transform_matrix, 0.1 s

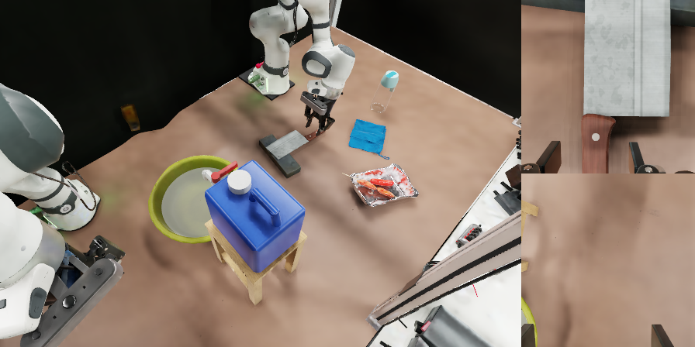R 561 -491 464, 2 2 -100, 18 -98 -1, 88. L 356 396 62, -3 -27 -96, -100 6 1, 57. Camera 842 -366 1004, -41 39 -82, 68 73 0
right matrix: 0.984 0.177 0.021 0.561 0.177 -0.984 0.017 -0.491 0.023 -0.013 -1.000 0.464; gripper: 0.088
left matrix: -0.052 -0.998 -0.026 0.356 -0.960 0.058 -0.274 0.396 0.275 0.011 -0.961 0.062; gripper: 0.057

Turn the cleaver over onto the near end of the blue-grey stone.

left matrix: -0.055 -0.998 -0.031 0.357 -0.961 0.062 -0.269 0.391 0.270 0.015 -0.963 0.045
